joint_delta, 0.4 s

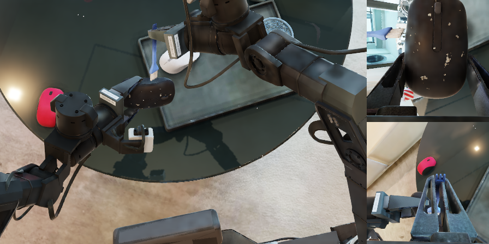R joints 29 116 -93 4 23 17, 447 -23 304, 43 74 -51, 49 -67 -56, 6. L joints -33 109 -40 -47 -11 87, 372 36 208, 55 -68 -49, -51 20 -84, 62. Camera 100 -3 1081, 22 -4 -97, -20 -98 0

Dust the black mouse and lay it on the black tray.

R512497543449493506494 L500501503507500497458
